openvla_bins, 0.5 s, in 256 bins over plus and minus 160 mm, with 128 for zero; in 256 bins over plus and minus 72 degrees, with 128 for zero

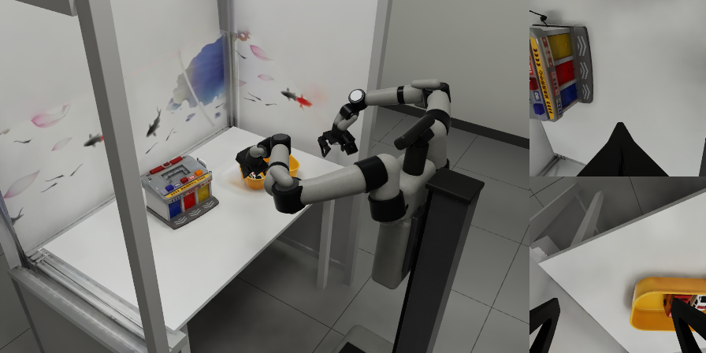R 275 -100 2019, -10 70 70, -87 28 -40, 89. L -66 -3 1774, -31 59 75, 67 69 -27, 0. Base. Camera 1264, 0 -83 -56

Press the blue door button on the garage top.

128 128 128 128 128 128 252 128 128 128 128 128 128 0 146 135 128
